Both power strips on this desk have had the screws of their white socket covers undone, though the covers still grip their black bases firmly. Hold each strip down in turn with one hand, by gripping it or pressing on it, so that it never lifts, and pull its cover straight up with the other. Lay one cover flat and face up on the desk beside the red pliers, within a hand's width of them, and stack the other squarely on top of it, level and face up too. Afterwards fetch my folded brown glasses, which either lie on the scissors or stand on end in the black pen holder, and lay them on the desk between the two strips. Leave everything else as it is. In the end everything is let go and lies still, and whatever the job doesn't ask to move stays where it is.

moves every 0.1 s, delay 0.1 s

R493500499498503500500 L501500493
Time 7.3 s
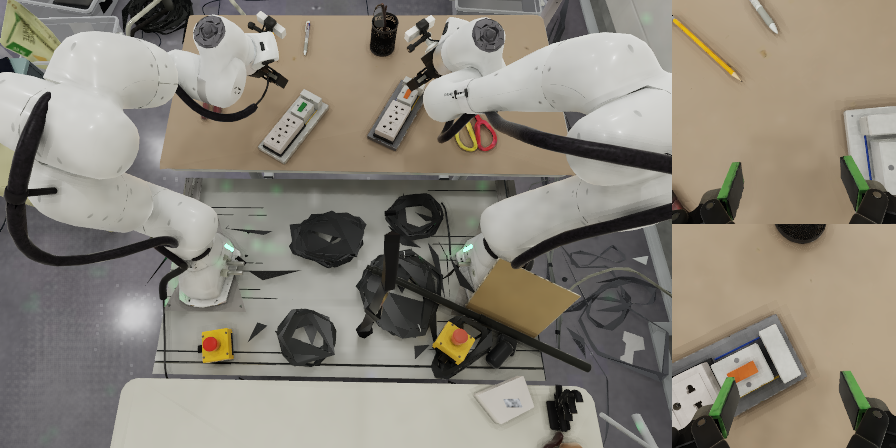C570 R562726446482587547579484559082e609614325 L453727449518588544583510446082e405615329

R487501498496505501500 L503501487498500500500
R470501495490511501500 L506500469495500500500
R460501494486516502500 L509500457493500501500
R447500493483519501500 L512500444493500501500
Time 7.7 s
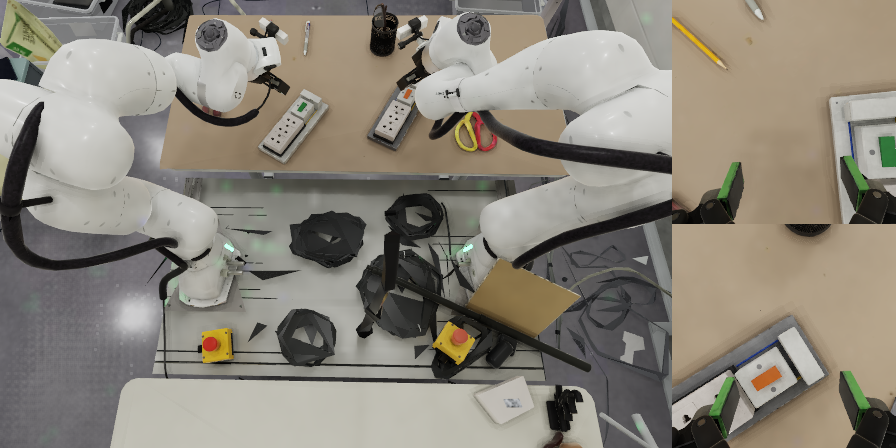C570 R553727444485591539586492550082e606615327 L455728440518590540583508445082e403615324

R445501493483522502500 L512501440492499500500
R444502493482522502495 L511501444492499500500
R443501493482522502495 L510500451493500500500
R444500492481522502494 L507500468496500500500
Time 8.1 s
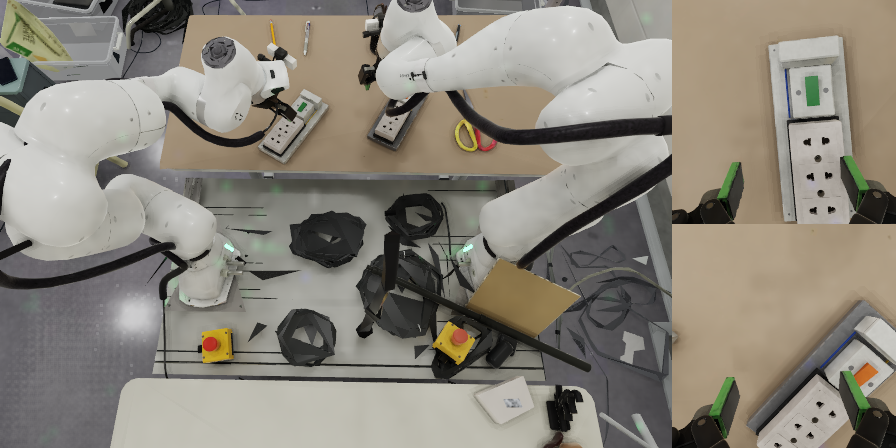C570 R530728439492598518598504520079e599616340 L461729417517594529583502445082e397618308

R443501491481521502500 L505500479497499500500
R442501491481521503500 L501500492
R442500491481522503500 L501500497
R442500491481522502500
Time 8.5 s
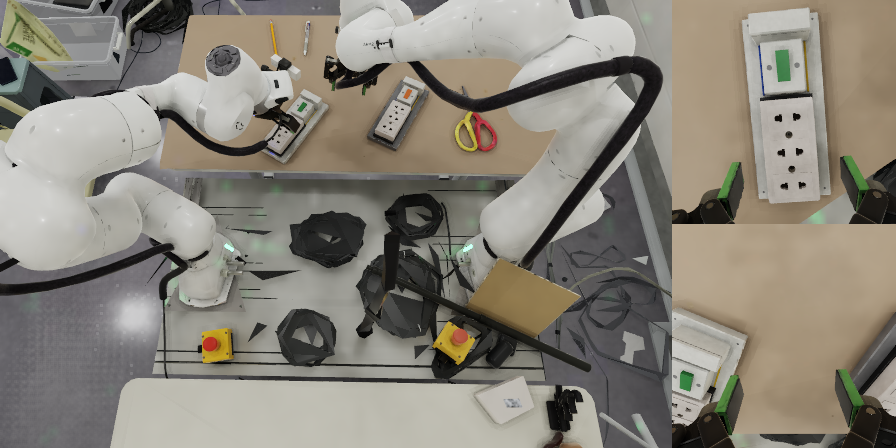C570 R506729434490599493598508485077e591623358 L463729409517595525584500445082e393620303

R442499491482521502500
R446499492483519503495
R452499493485518503495
R468499496490512501500
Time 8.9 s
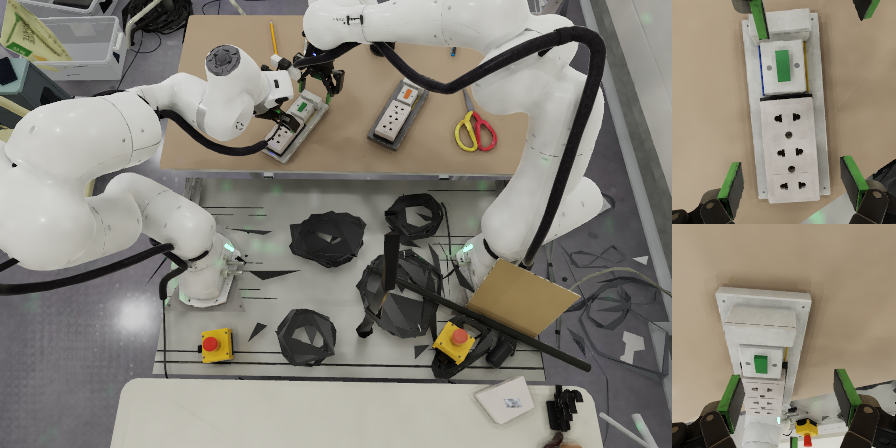C570 R482729429481594471588503453073e582634371 L463729409517595525584500445082e393620303

R479499497494507500500
R492498499497503500500
R498498501
hold
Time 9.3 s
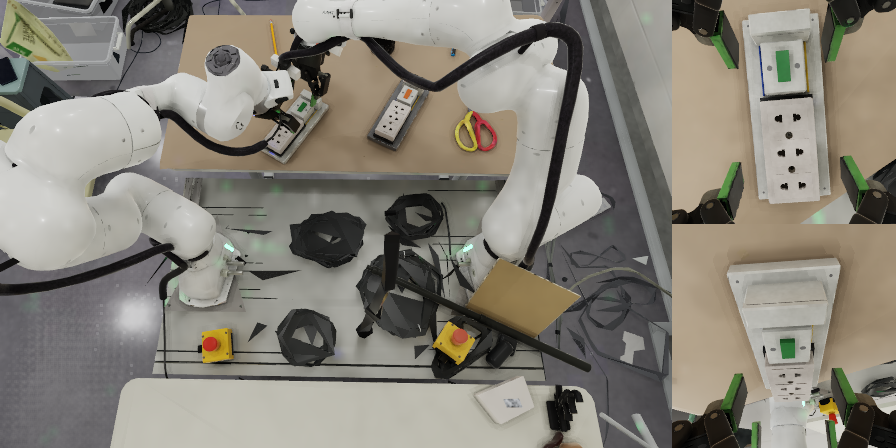C570 R475729428478591466584500445071e578639375 L463729409517595526584500445082e393620303

hold
hold
R498506496 L500506500
R496513493 L500512500
R494524492500499500492 L500522500500500500492
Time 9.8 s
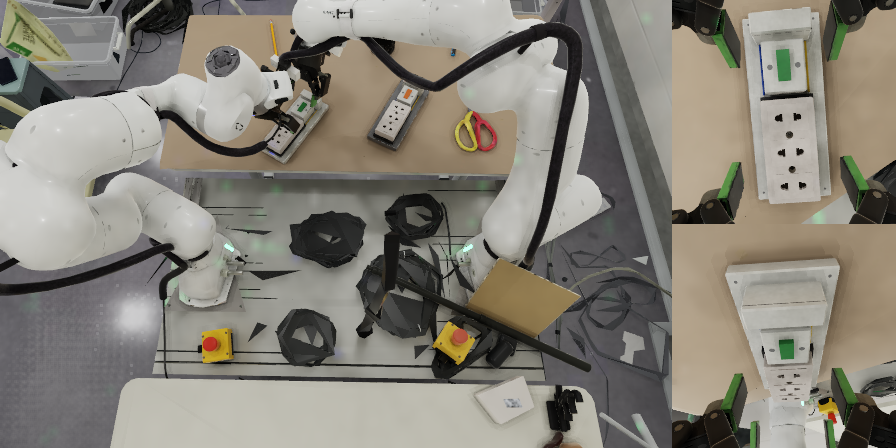C570 R475731427478591465584499445071e578639376 L462730409517595526584500445082e394620304

R494529494500499501492 L501527501500499500492
R498525499501500500495 L502523501500499500494
R500518502 L502516501
R500506501501500500460 L501506500500500500460
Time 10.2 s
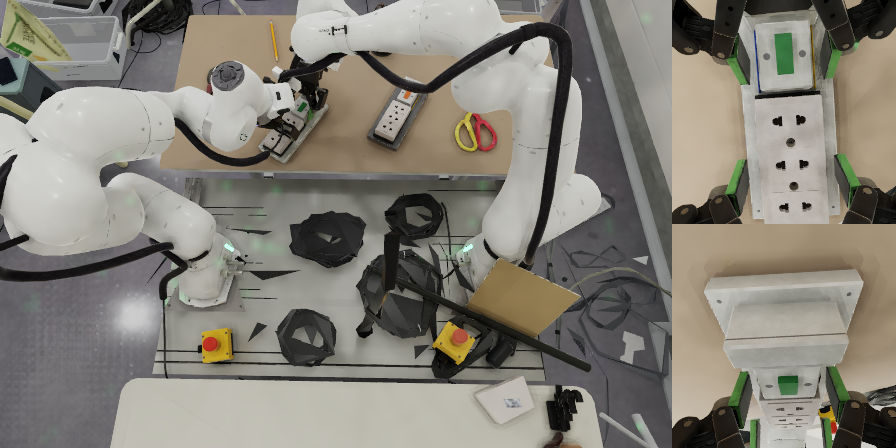C570 R473741425478591465584499446063e576641377 L462740409517595526584500446074e398617310

R500502500500500500460 L500502500500500500460
R500500501500500500460 L501500500500500500460
R500500501500500500460 L501500500500500500460
R501501500500500500460 L501500500500500500460
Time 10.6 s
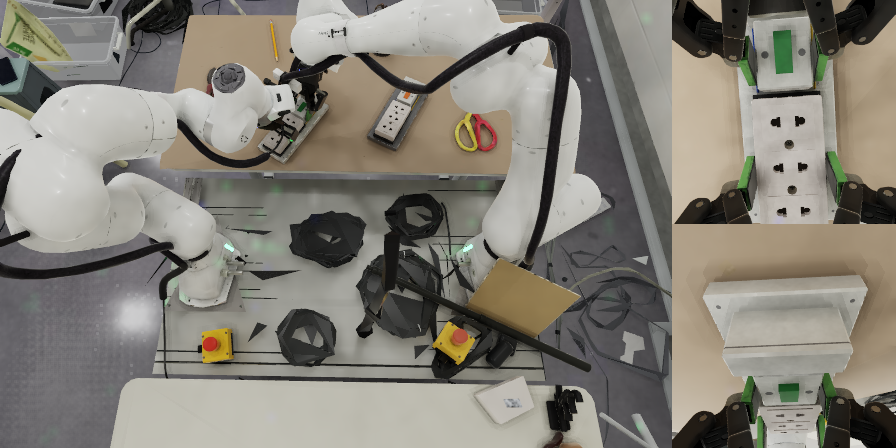C570 R473742425478591465584500446047e576642377 L462741409517595526584500446060e399617312

R501502500500500500460 L501500500500500500460
R500502500500500500460 L501499500500500500460
R500502500 L501497500
R500502500 L501493500
R500502500 L501489500
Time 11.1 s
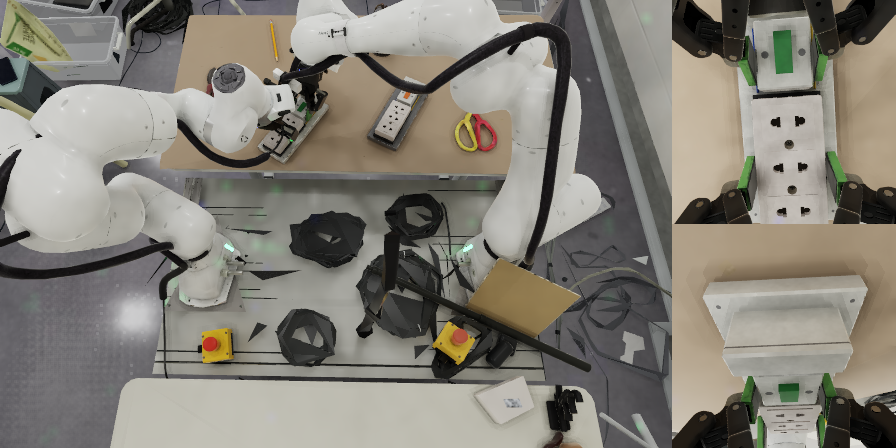C570 R473742425478591465584500446047e576642377 L462740409517595526584500446060e398617311

R501502500 L501484501
R501502500 L501481501
R501501500 L501482501
L499488499
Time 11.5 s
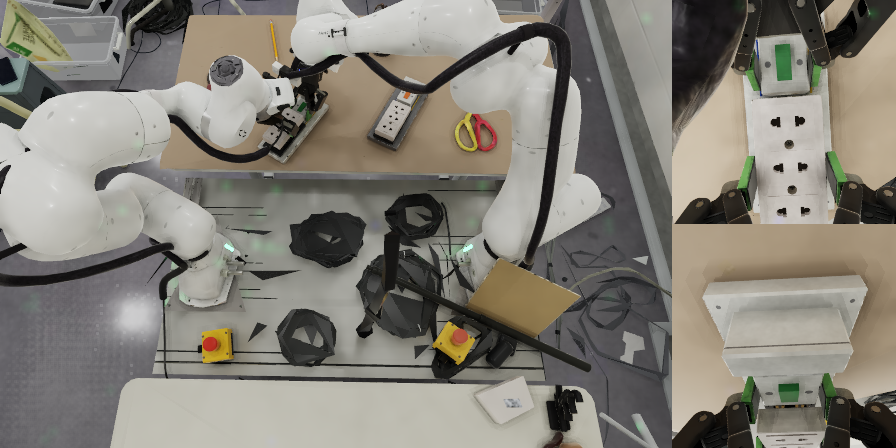C570 R473742425478591465584500446047e576642377 L463734410517595526584500446060e396618307

L499495500
L499498500
hold
hold
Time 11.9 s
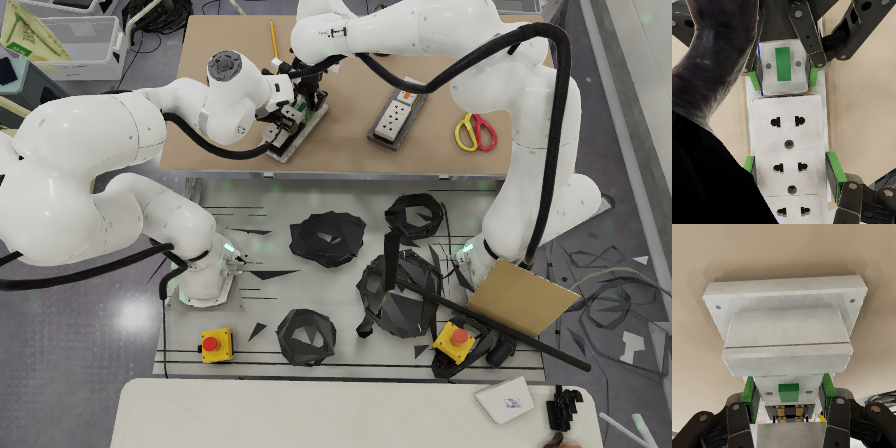C570 R473742425478591465584500446047e576642377 L463732410517595526584500446060e395619305

R501500500500500500524 L493499503
R501499500500500500524 L488498507
R501499500500500500524 L475497517
R499497501500500500517 L466496523
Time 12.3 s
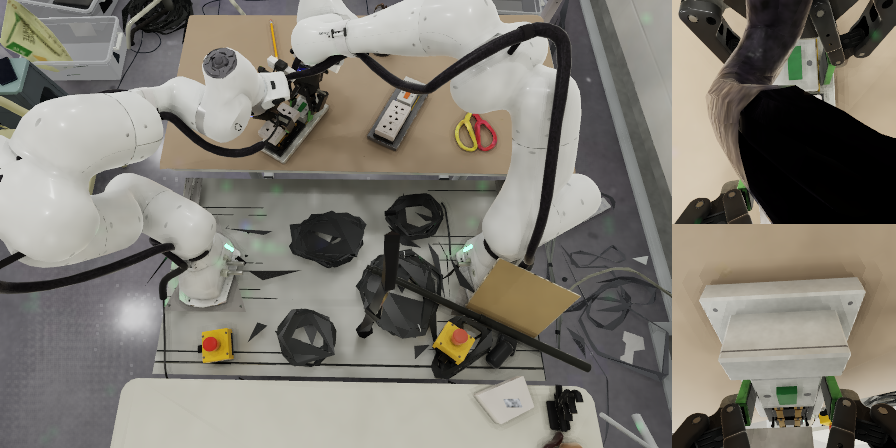C570 R473743425478591465584499446058e576642377 L459732412517595526584500446060e395619305

R499489502500500500509 L458497535500493500490
R500483502 L459499541500487500490
R505468504 L465505547500481501490
R508456506 L470508549500476501490
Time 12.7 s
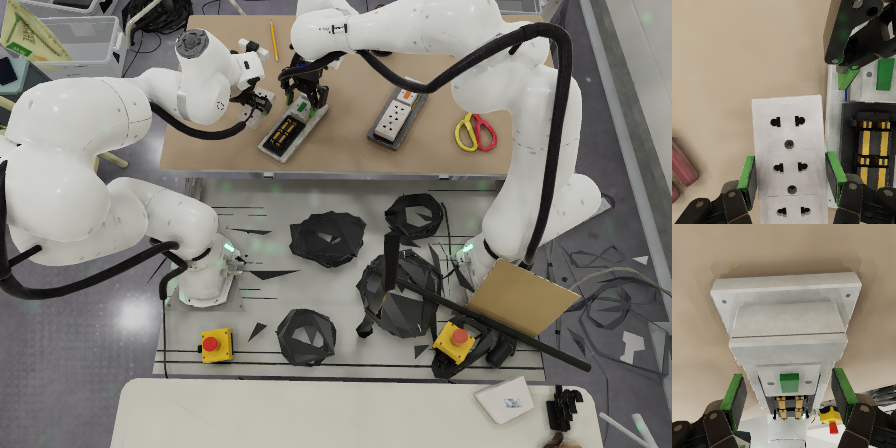C570 R473738426478591465584500446071e577640376 L442731426514595528591499459060e398618310

R530462508 L475510548500475501490
R550478507500499500500 L476509546500474501490
R563497507 L481515539500478501490
R561500505500499501500 L485521533500482502490
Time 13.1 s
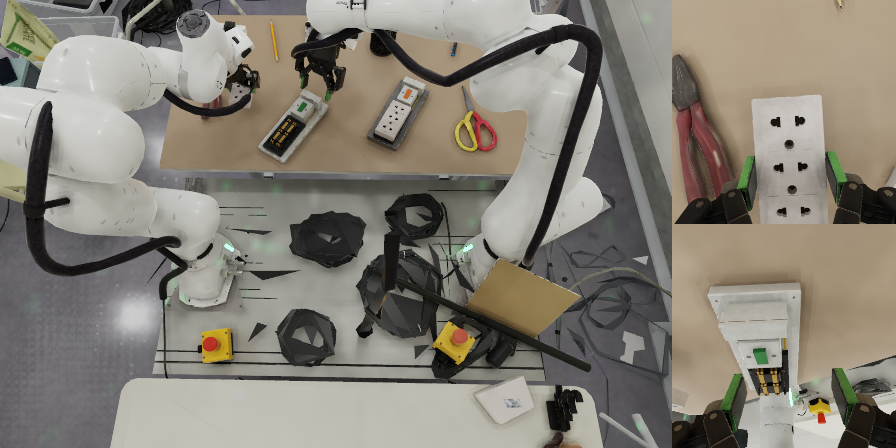C570 R489726430479591465584499446071e584633372 L430735445502595531600499496060e407615327

R558502504 L493527517500490501490
R560502505500499501500 L498526507
R561501506500498501500 L501518499
R560501505 L500511500
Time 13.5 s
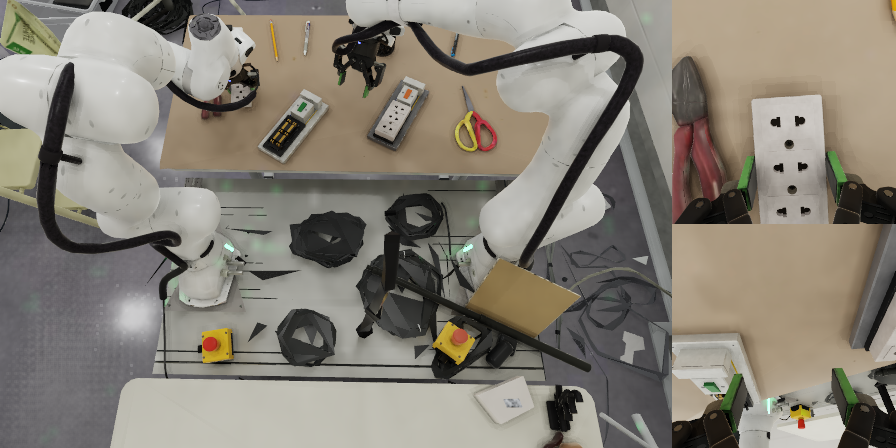C570 R515728434479591465585499448071e594626365 L427745451497595530600500508060e409616341

R559501505 L499505501
R559501505500499501500 L501502501
R554501504
R547500504500498500500
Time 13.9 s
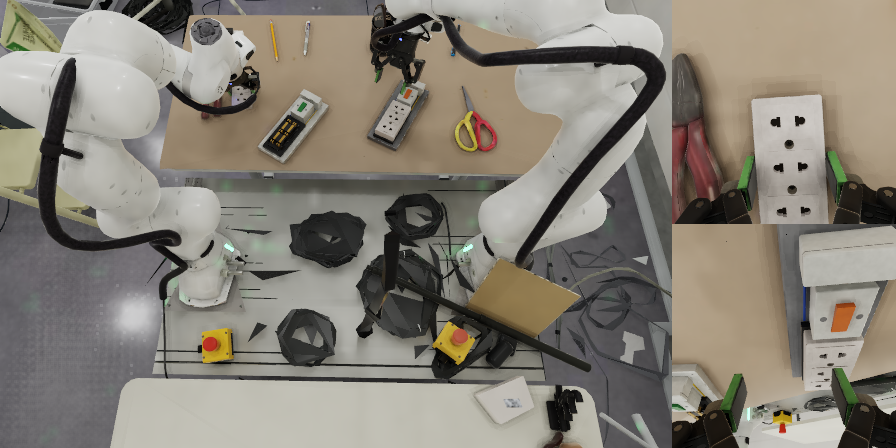C570 R541729437479591465586500449071e600622360 L427747451497595531600500509060e408616343

R530500502
R518499501
R506498499
R503498499
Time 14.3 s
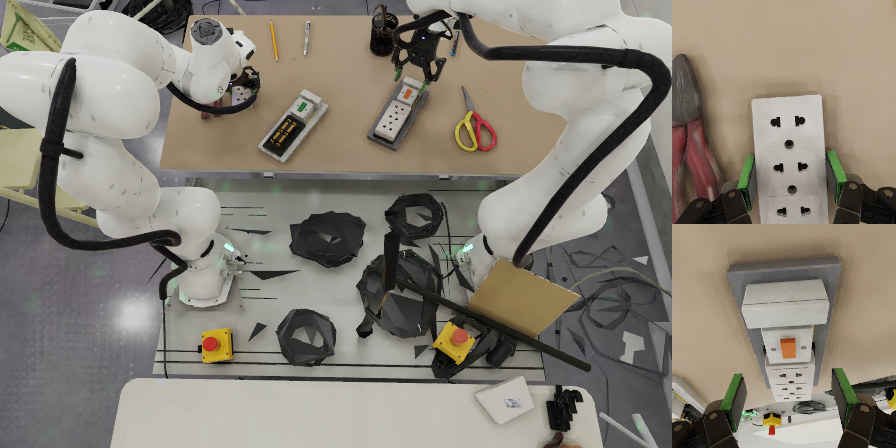C570 R553730439480591464587500450071e603621358 L427747451497595531600500508060e409616343

R500498500
hold
hold
hold
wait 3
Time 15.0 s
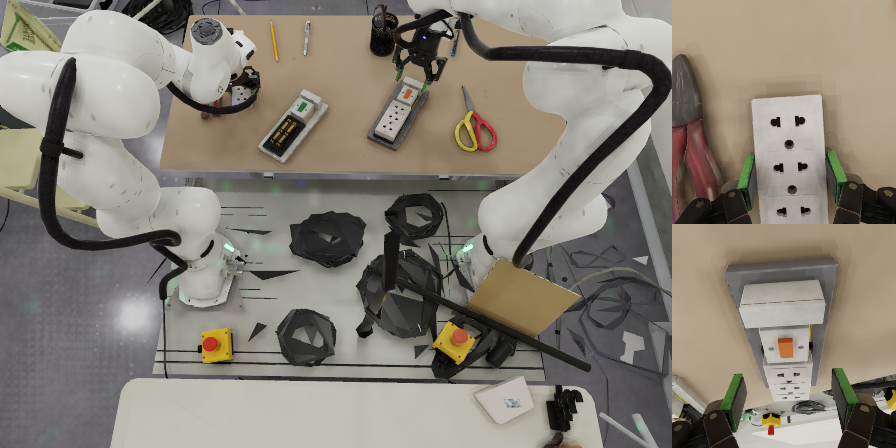C570 R553729439480591464587500451071e603621358 L427747451497595531600500509060e409616343

hold
L500501500500500500514
L500501500500500500510
L500501500500500500510
L500499500501500499505
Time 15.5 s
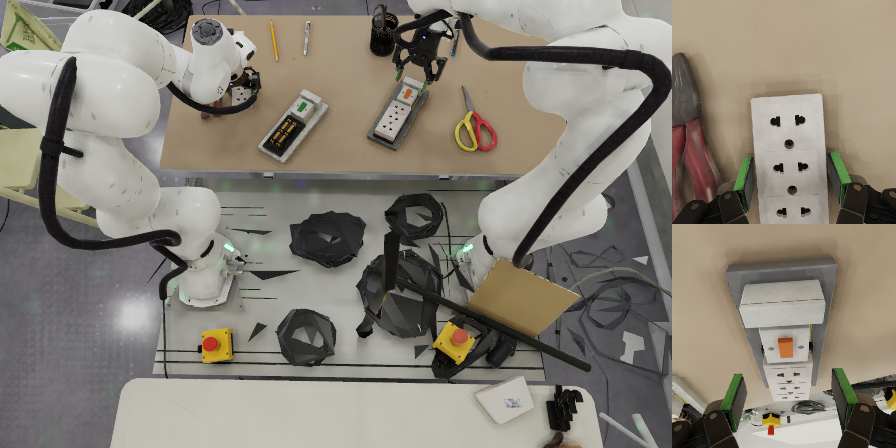C570 R553729439480591464587500451071e603621358 L427748451497595530600500509067e409616343

L500489501
L499484499
L502466498
L505454497
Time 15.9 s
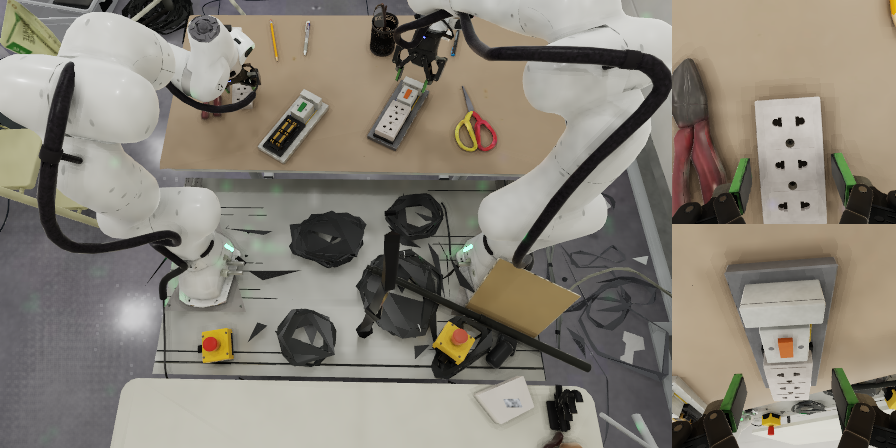C570 R553729439480591464587500451071e603621358 L427743452498595531600500509070e409615340

L526454493
L544465488
L561486487
L561496488
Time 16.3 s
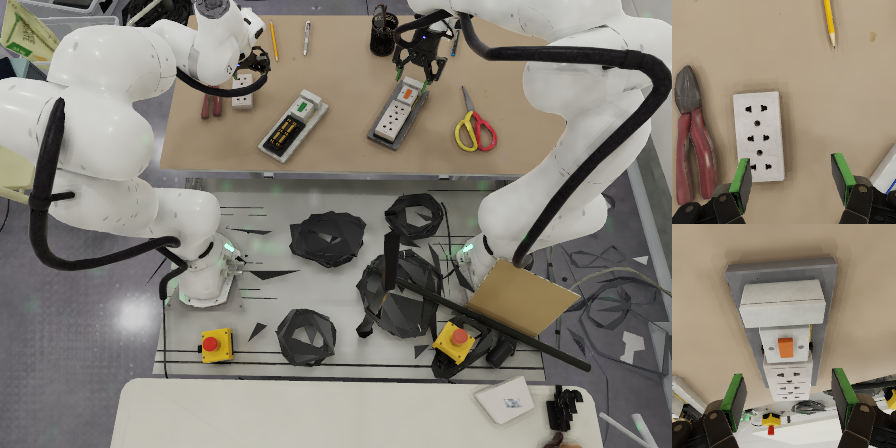C570 R553729439480591464587500451071e603621358 L441727449498595531600500508070e410615328

L562502488499500501506
L562501489499500501506
L562499489500499500506
L562500488
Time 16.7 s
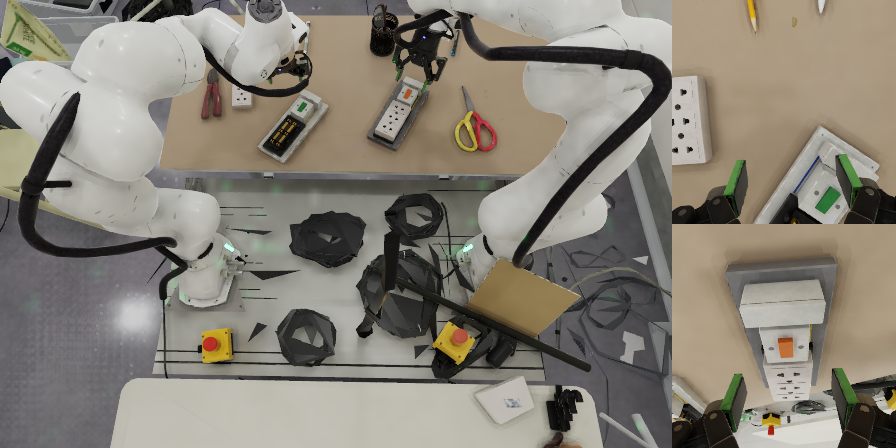C570 R553729439480591464587500451071e603621358 L468726444497595531600500508076e414615333

L562502488
L563501489
L562500488501503500500
L561501486501506500500
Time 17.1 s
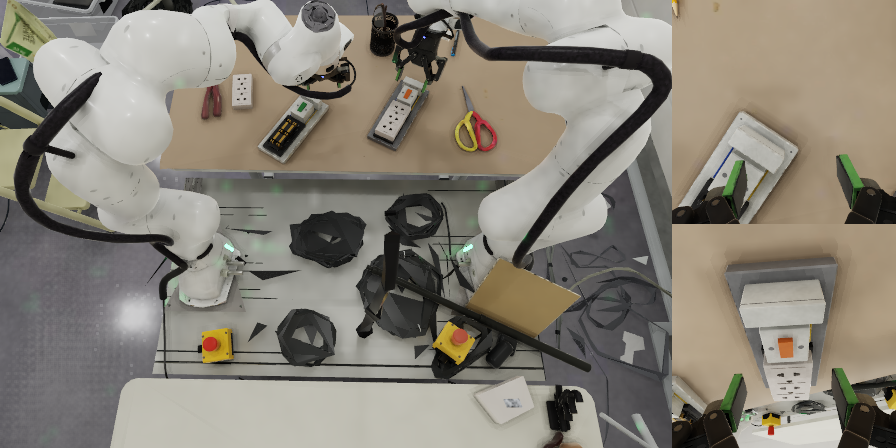C570 R553729439480591464587500451071e603621358 L495727439498595531600499507077e418617342

L560502481503511500505
L560502479505515500505
L558502476507520498500
L555503475507524498500
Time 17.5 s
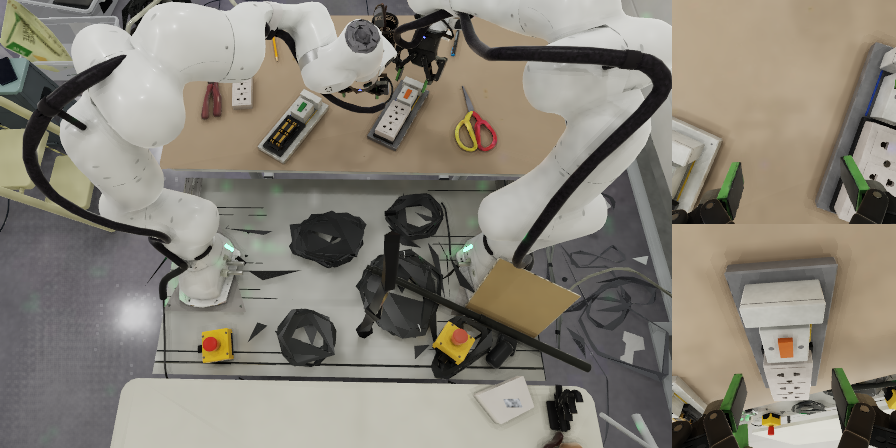C570 R553729439480591464587500451071e603621358 L521728430505593536599499487082e423620351

L546504477506524498500
L539503480506522498500
L525501487505515499500
L515502492503508499500
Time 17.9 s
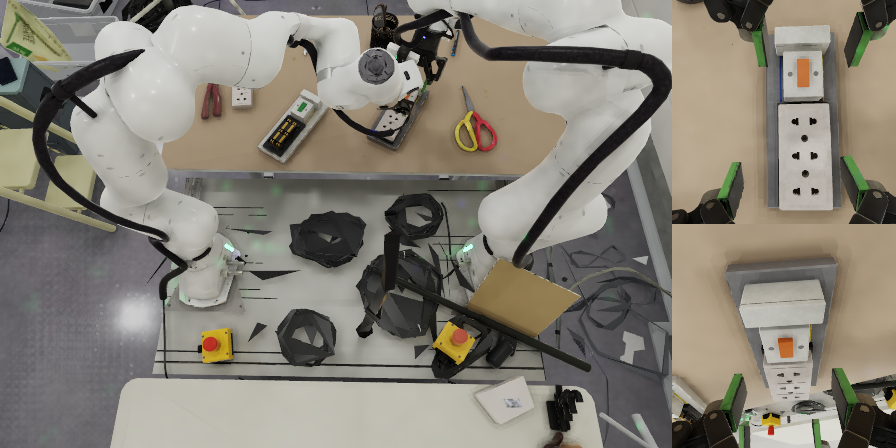C570 R553729439480591464587500451071e603621358 L539729421521589540589500455082e427622355

L507500498501503500500
L503500500
hold
hold
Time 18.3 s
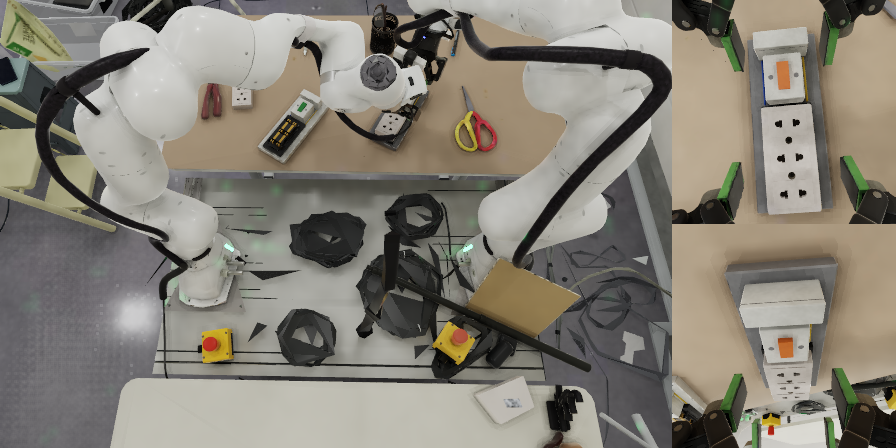C570 R553729439480591464587500451071e603621358 L542729420523588541587500451082e428623356

hold
R498507497500499500496 L500507500
R496514495 L500513501
R496524495500499500493 L500522501500499500492
R496529497 L500526501500498499492
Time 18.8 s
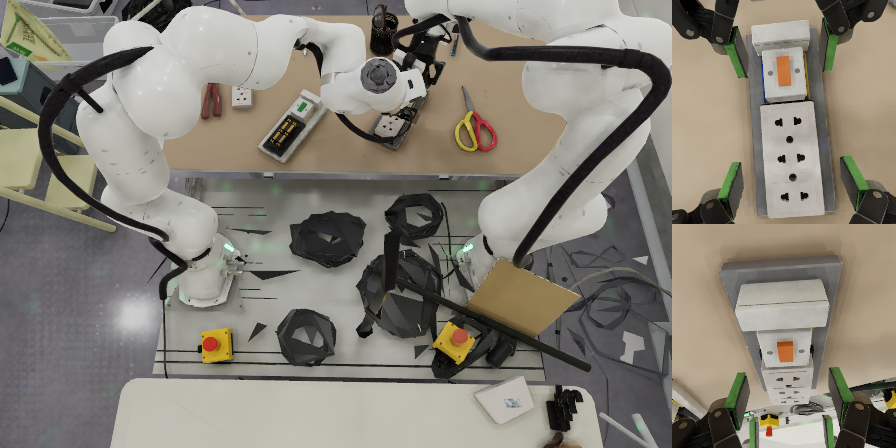C570 R552733437481591464587499451066e602621359 L542733420522589540587500451081e429624358

R498525499 L501521501501499499494
R499518500 L502515501
R500507501501499501460 L501505501501500499460
R500502501501499500460 L501501500500500500460
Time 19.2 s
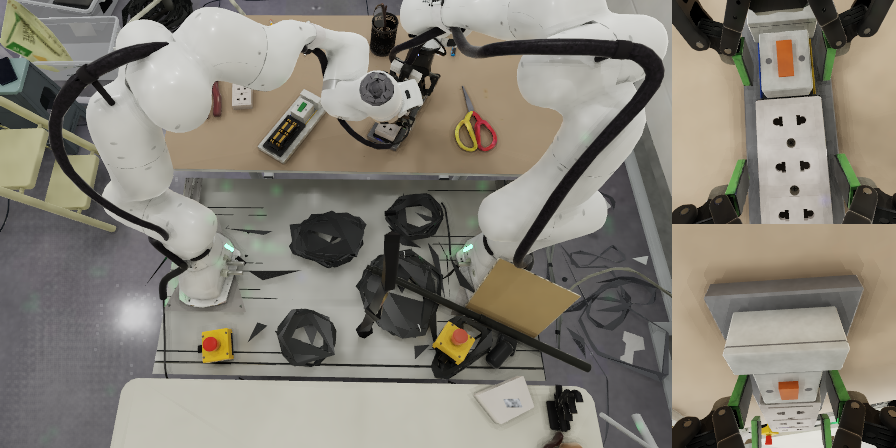C570 R551742436481591464588499452061e602623362 L542741420522588541588500452073e432626362

R500500501500500500460 L501499500500500500460
R500500500500500500460 L500499500500500500460
R500501500500500500460 L500500500500500500460
R500502500500500500460 L500500500500500500460
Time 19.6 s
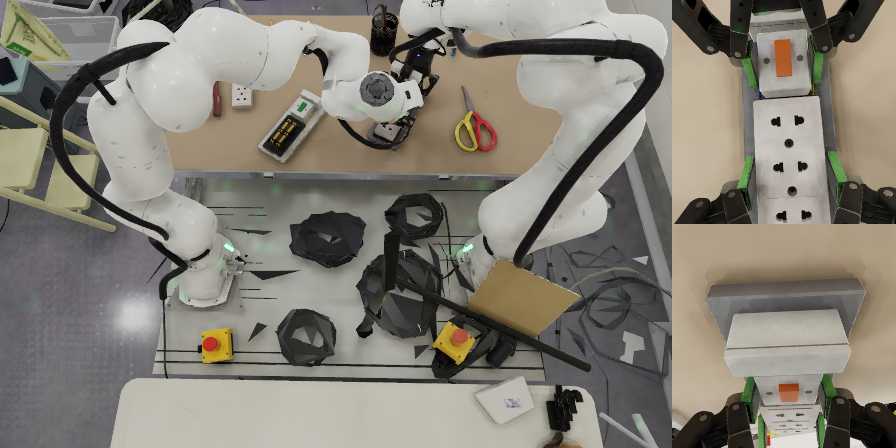C570 R551742437481591464588500452047e602623362 L542741420522588541588500452060e432626362

R500502500500500500460 L500498500500500500460
R500502500 L500497500
R500502500 L500493500
R500502500 L500489500
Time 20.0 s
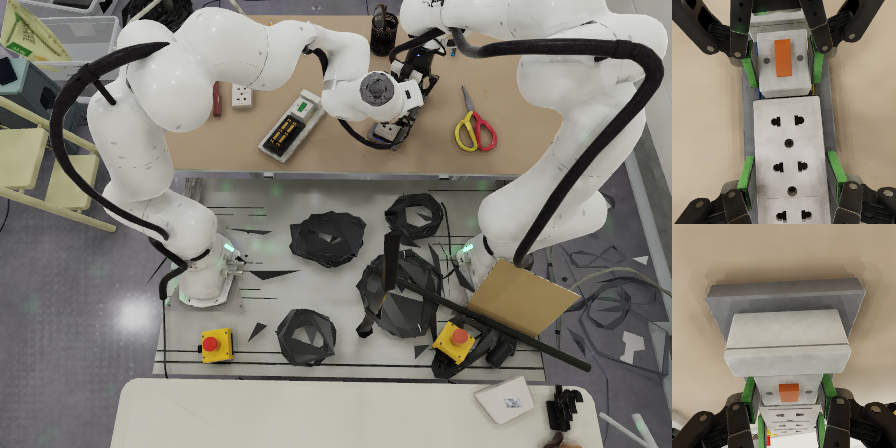C570 R551742437481591464588500452047e602623362 L542741420522588541588500452060e432626362

R500502500 L500483500
R500502500 L500479500
R500501500 L500481500
R501500500 L498487500
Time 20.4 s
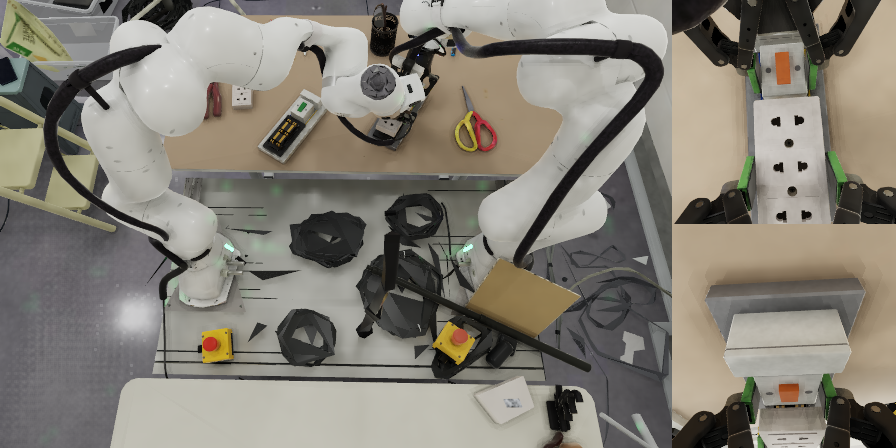C570 R551742437481591464588500452047e602623362 L542734420523588541588500452060e430625359

L499496499
hold
hold
hold
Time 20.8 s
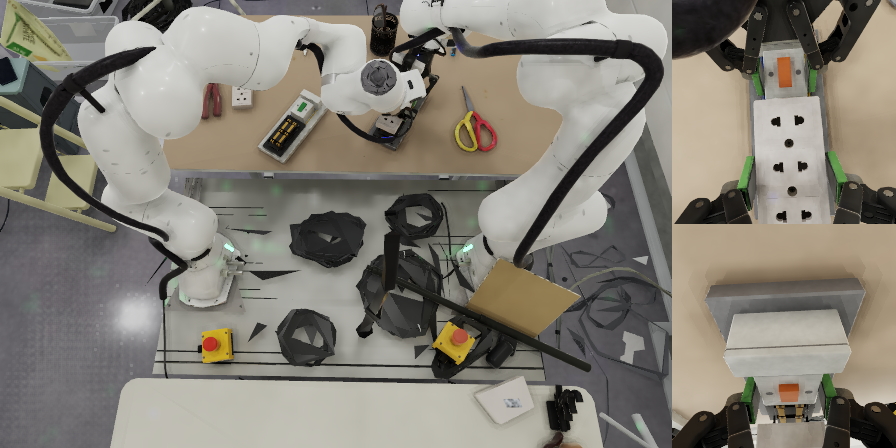C570 R551742437481591464588500452047e602623362 L542732420522588541588500452060e429624358

hold
hold
hold
R500499500500500500524 L493499503
R500499500500500500524 L487498507
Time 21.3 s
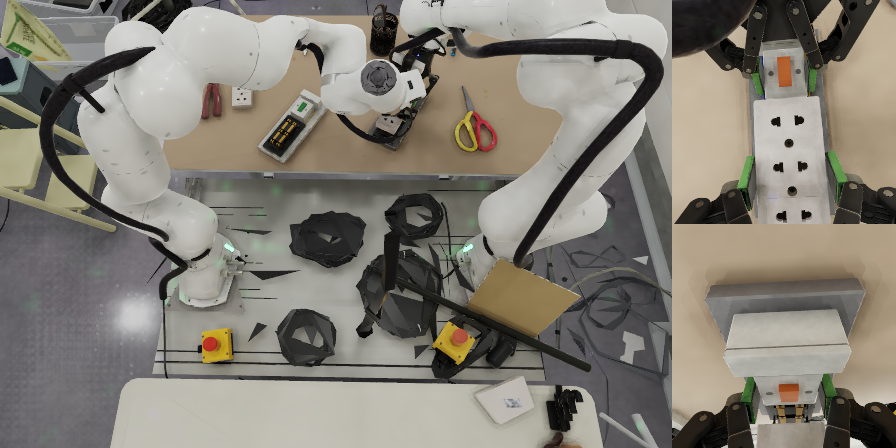C570 R551742437481591464588500452047e602623362 L542732420522588541588500452060e429623357

R500499500500500500524 L472495516
R499498500500500500517 L460494522
R499491501500500500509 L447494526500497499490
R500485502 L443495524500495499490
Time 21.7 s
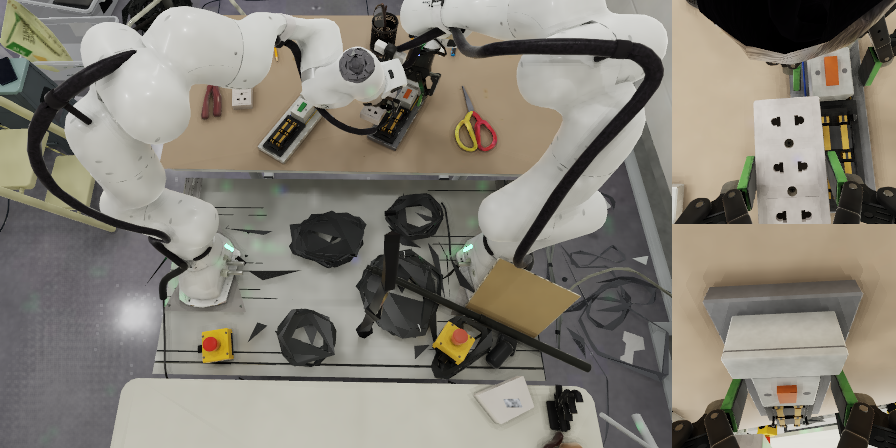C570 R552742437481591464588500452071e602623362 L528730428521588542588501453060e424620352

R502468505501499500500 L441496520500493500490
R504456507503497500500 L440498518500491500490
R503457510509488499500 L439501515500489500490
R502467512514480498500 L439502514500487499490
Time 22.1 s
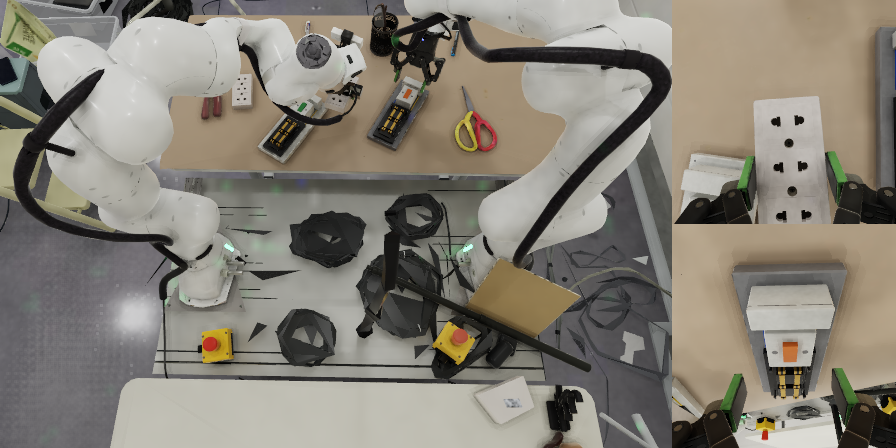C570 R552728440482593467590502457071e602621357 L501729437515588544594501465060e418616340

R498482512516479498500 L438502513500486499490
R499485512517479499500 L438502513500486499490
R501487511517479499500 L439503513500486499490
R500488510517479499500 L439503514501486500490
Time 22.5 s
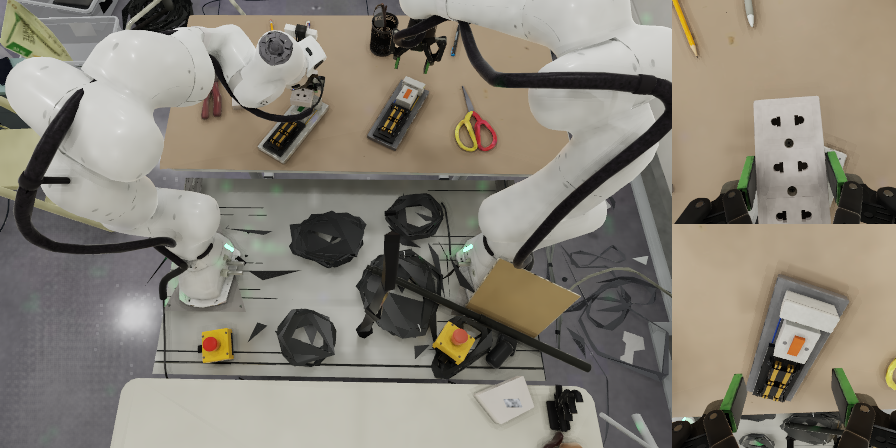C570 R552719446492599487599507490071e602618348 L474730442506589546599500487060e414615332

R499489513517479499500 L444502512501487500490
R500489517518480500500 L450501511501488500490
R499488522519481501500 L467501507500492499490
R499488525520482502500 L481501505500496500490
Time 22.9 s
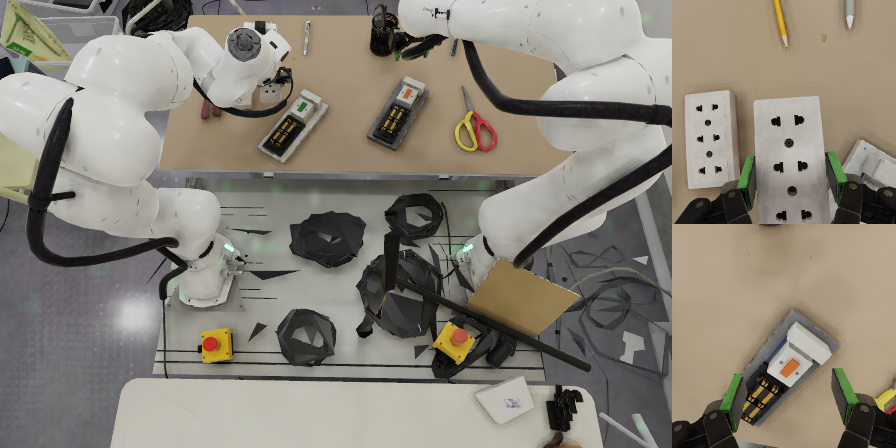C570 R551713453492599511597505523071e603616340 L451731447497588547600500506060e412615328

R499489534520483504500 L495500502
R499489540521484506500 L498499501
R498491544519486508495
R498494543517489509495
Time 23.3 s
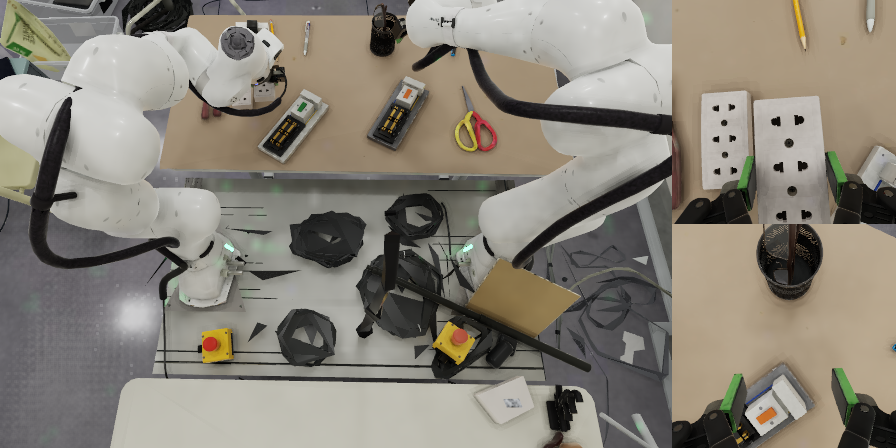C570 R551708468480591537588500548071e603615338 L447732447496589546600500508060e412615328

R497496531511493507500
R498496519506496505500
R496496506502497502500
R498498503
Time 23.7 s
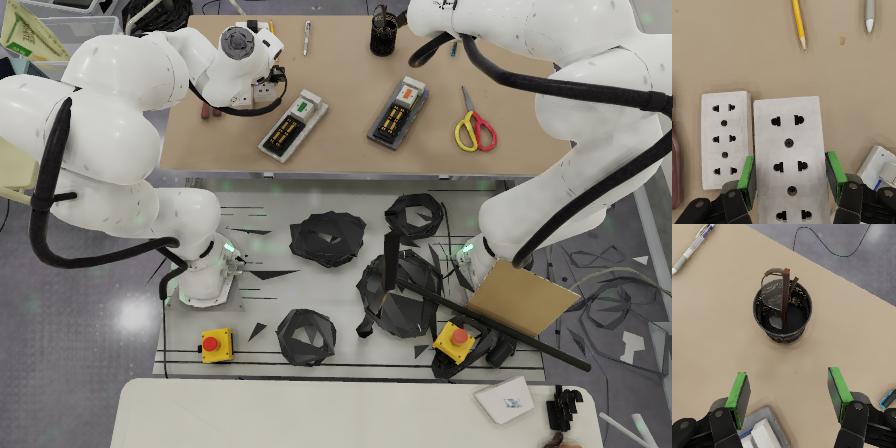C570 R550706479468582547583500556066e603617344 L448732447496588546600500508060e412615328

hold
hold
hold
hold
